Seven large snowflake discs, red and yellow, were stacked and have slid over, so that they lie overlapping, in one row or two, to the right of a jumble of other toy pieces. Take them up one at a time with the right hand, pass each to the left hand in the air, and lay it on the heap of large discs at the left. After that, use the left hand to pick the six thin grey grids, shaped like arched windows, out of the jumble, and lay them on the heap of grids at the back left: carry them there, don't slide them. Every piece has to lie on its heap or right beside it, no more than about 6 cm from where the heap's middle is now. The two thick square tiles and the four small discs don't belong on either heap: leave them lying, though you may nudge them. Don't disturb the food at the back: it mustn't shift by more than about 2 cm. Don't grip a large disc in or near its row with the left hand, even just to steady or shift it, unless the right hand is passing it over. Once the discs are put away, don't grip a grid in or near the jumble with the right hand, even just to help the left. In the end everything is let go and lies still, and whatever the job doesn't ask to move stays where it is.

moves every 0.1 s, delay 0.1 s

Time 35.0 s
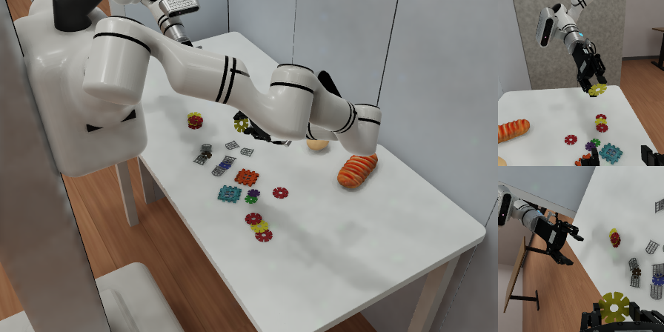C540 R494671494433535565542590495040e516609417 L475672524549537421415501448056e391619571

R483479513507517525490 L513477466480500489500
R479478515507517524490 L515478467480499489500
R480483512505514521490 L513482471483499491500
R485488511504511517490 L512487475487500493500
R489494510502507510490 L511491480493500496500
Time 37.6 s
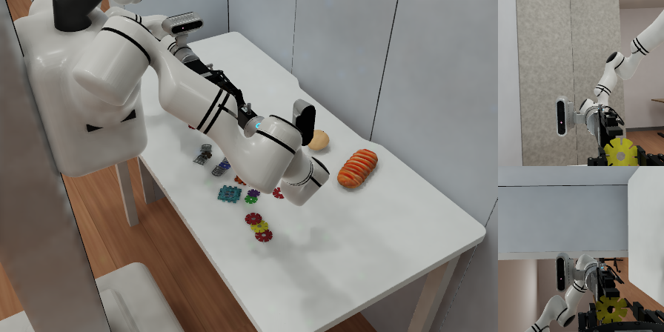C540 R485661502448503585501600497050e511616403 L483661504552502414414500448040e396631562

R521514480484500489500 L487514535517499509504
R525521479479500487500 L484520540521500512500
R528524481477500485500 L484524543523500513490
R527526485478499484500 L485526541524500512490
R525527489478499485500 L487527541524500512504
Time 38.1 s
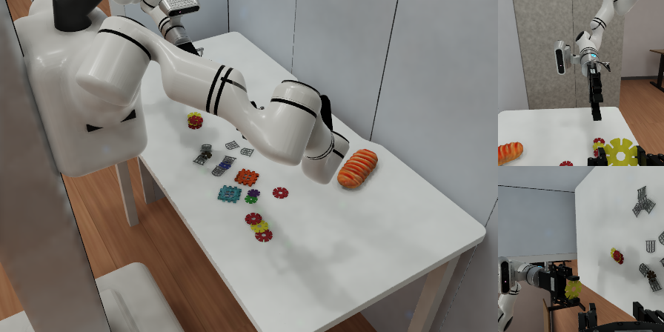C540 R496673493453543577521590463049e516598401 L474671523547542423415499448040e390615573

R524528492478499485500 L487528541524500513500e503459516
R522527495479498485500 L488529540524500512490e508461513
R521528497479498485500 L488530539524500512490
R519529499479497485500 L489532538524501513504
R516529502479497485500 L490532537523501512500
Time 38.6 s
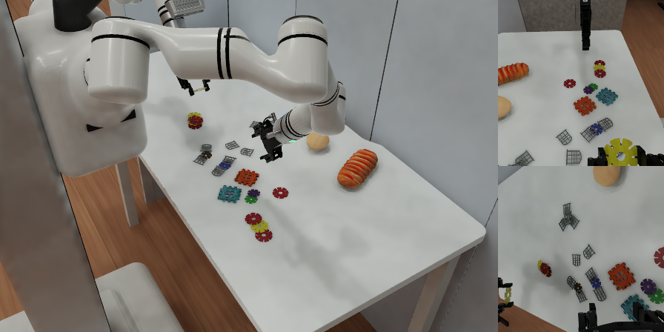C540 R508691488469580551539560430049e518583418 L466687543531580448415499447040e394598578

R513529504479496486500 L491533536523501512490
R511530506479496486500 L491534536524501512490
R509532506478496486500 L494536532524502512504
R506534507478495487500 L494538528523502512500
R500530506481495489500 L496534520519502510490
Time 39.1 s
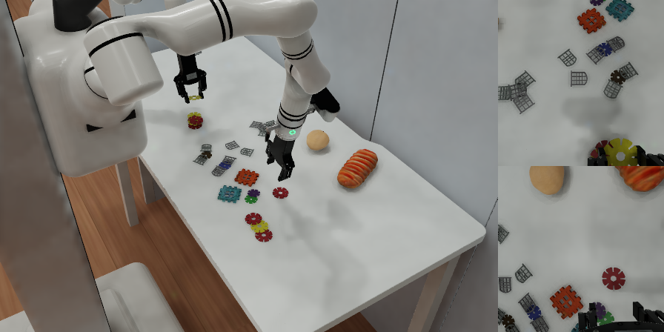C540 R518708487492599514548516414049e509580449 L460706560508599486416499446040e408593577

R495526505485495492500 L499529515515503508490
R494520501491497496500 L501521508509502505504
R495516501496498499500 L502514504504501502500
R498508498 L502507503502500500490e496514499
R499503497 L502502501e494511501
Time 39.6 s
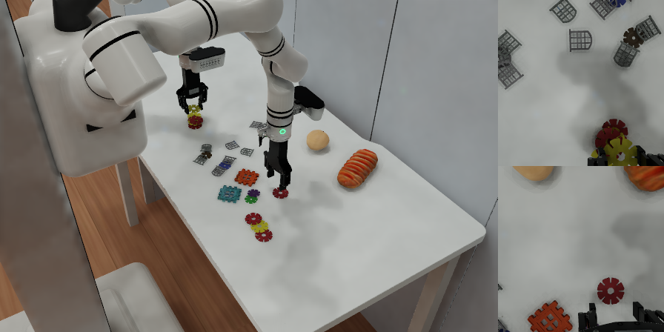C540 R517717489500600501552501415049e498589464 L459715565500600501415500448040e420597573

R500500497 L502500498499500499504
R500500497 L502500498
R500500497 L502500499500499500490
R500500497 L502500500
L502500500500500499504
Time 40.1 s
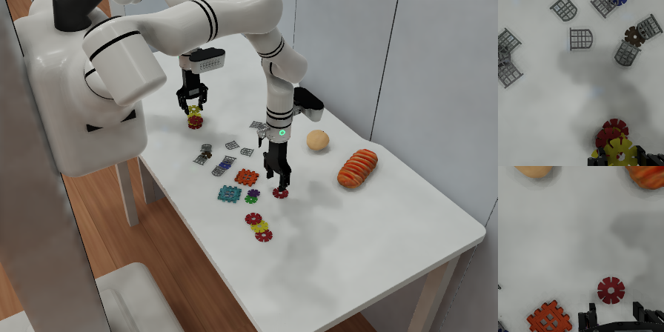C540 R517717488500600500552500415049e498590464 L459715564500600500415500447040e418599574

hold
L500500500500500500490
hold
L501500501500500500504
hold
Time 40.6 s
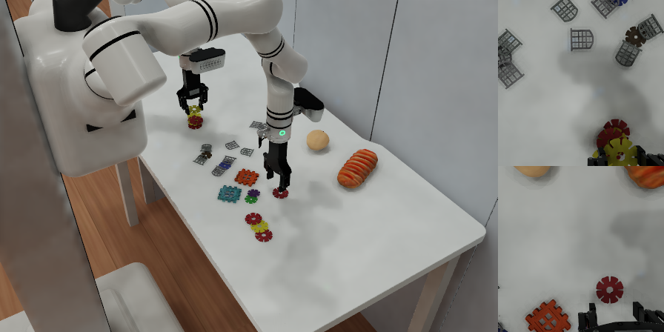C540 R517717488500600500552500415049e498590464 L460715564500600500415500448040e418599574

L500500499500500500490
hold
L500500499500500500504
R502505501 L501504501
R504510502 L501508501500500500490
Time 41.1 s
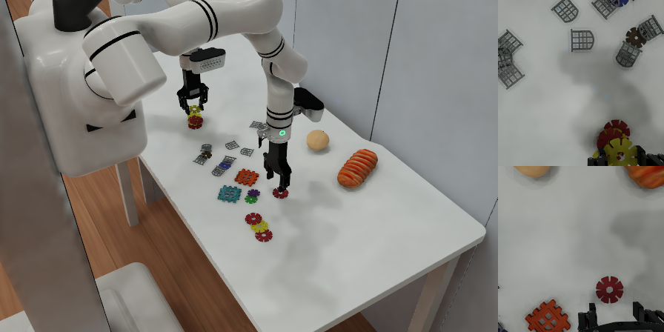C540 R517717488500600500552500415049e498591464 L460716564500600500415500448040e418600573

R505514502 L500512501
R505517501 L499515501500500500504e497518497
R504515501 L499513501e496517497
R501513501 L499510499500499500490
R500510501 L499507500
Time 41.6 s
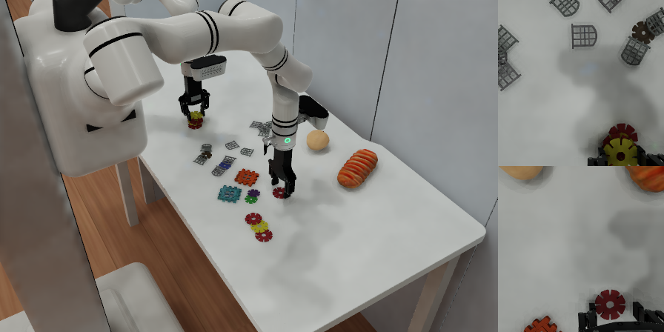C540 R520723489500600500552500415049e498599463 L460721565500600501415501448040e418605572

R499507500 L499505500500500500504
R499504500 L498503501
L499502500500500501490
hold
L499500500500500500504e497504500
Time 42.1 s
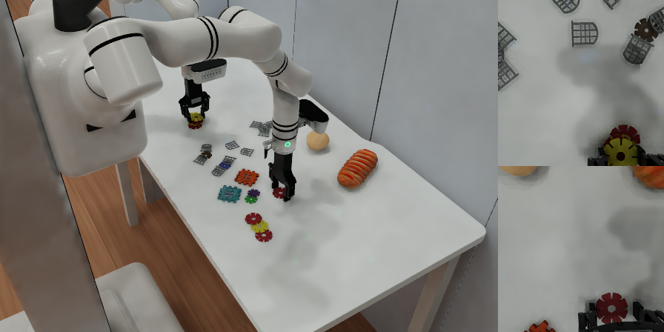C540 R520725489500600500552500415049e498602462 L460723565500600500415500448040e418607572

Le496503501
L499501499499499500490
R500500501500499500481 L500500500499499500518
R500500501500500500481 L500500500500500500519
R499500500500500500488 L500500500500500500514
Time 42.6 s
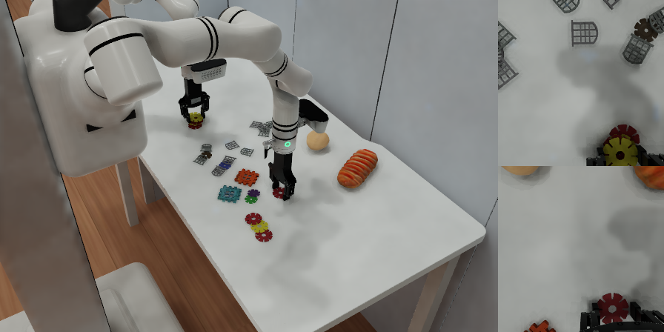C540 R520725489500600500553500415037e498602462 L460723565500600500415500448054e418607572

R499500500500500500493
R499500500500500500493
R500500500500500500494
R500500500500500500504
hold
R499495500500500500507 L500493499
R499490500 L500487498
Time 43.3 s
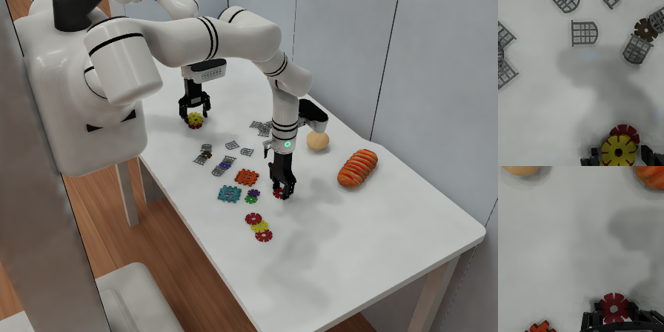C540 R520725488500600499553500415037e499600461 L460722564500600500415500447056e416606572

R500483502504500502500 L503479497495500496500
R500478504509500504500 L505475494490501493500
R501474502512501506500 L504473492487499492500
R502472502514502507500 L505473487486499492500
R501472500514503507500 L506473486487498492500
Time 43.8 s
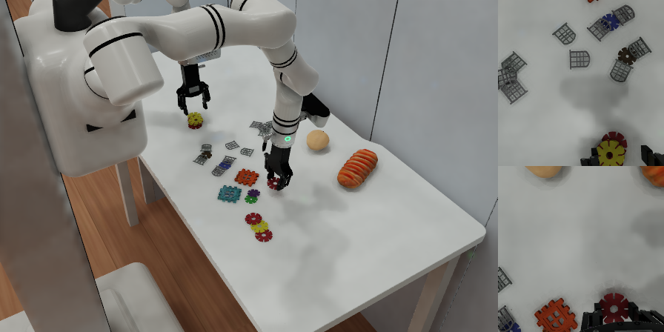C540 R516716490491599512554515417037e505591456 L461711560509598485414500449056e409602576

R500473498514503507500 L505473485487498492500
R498474499514503507500 L505474484486499492500
R498475498513503508500 L505475484486499492500
R496475498513502508500 L506476484486499492500
R495476497513502508500 L506476484486499492500
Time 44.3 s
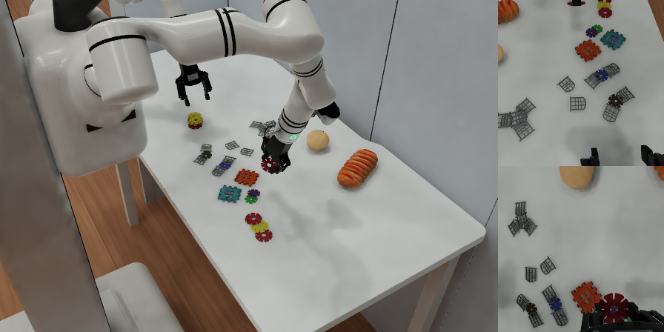C540 R512703492477590536549543424037e516584435 L465698551523589461414500449056e397602578

R493477497513503508500 L507477483486499492500
R493478498513503509500 L507478480486499492500
R491479498513502509500 L507478479486499492500
R491479498513502508500 L507478479486499493500
R491479499513502508500 L507479479486499493500
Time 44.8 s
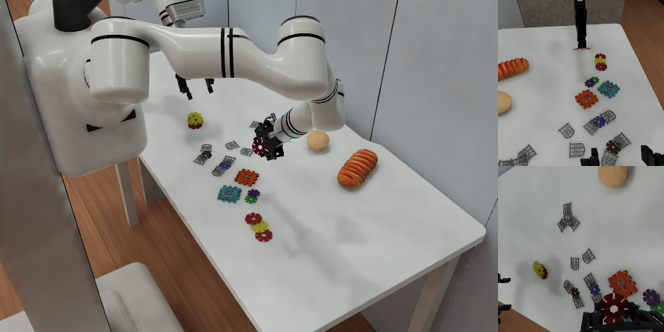C540 R506689493464572559539569440037e519589415 L469685540537570440415500448056e391608576

R489479500513501509500 L508479479486499492500
R489480500513501509500 L508480478486499492500
R489480501513501509500 L508480478486500492500
R487481502513501509500 L508481478486500492500
R486481503513501509500 L509482478486499492500
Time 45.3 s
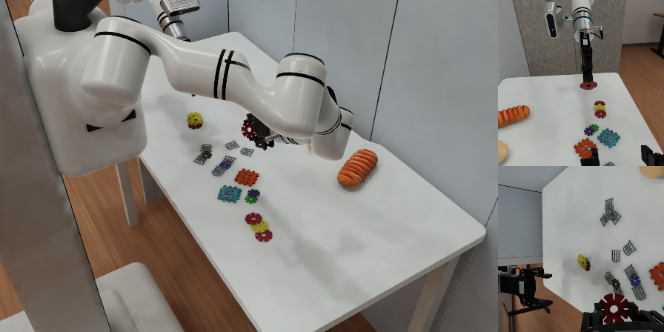C540 R499677495454549574527587459037e518597404 L473675528546547425415501448056e390616573

R485481504513501509500 L509482477486500492500e504515492
R486481505513501509500 L509483476486500493500e507515491
R485481506514501509500 L509485475486500493500
R484482507514500509500 L509485474486500492500
R483483509514500509500 L510486476486500492500
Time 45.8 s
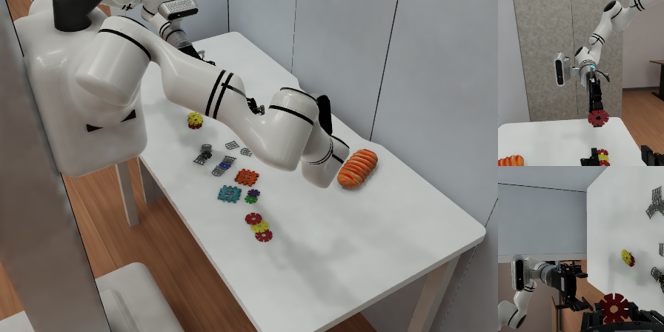C540 R491667498449522583512598482037e514608401 L478666516551520417415501448056e393625567

R483483511514500509500 L511486476485500492500
R485488511511500508500 L511489477489500495500
R488492511509500506500 L511492479492500496500
R492496510505501503500 L510495484496500498500
R494499508 L507497487
